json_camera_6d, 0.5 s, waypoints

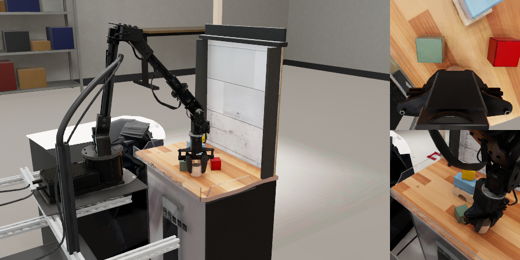R 3 105 1086, -1 96 28, 99 -2 10, 30. Camera 445, 0 -95 -30
{"arm": {"position": [0.003, 0.105, 1.086], "rotation": [-0.105, -0.282, 0.954, 0.994, -0.025, 0.102], "gripper": 0.030}}

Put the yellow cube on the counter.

{"arm": {"position": [0.005, 0.024, 1.092], "rotation": [0.133, -0.282, 0.950, 0.991, 0.045, -0.125], "gripper": 0.049}}
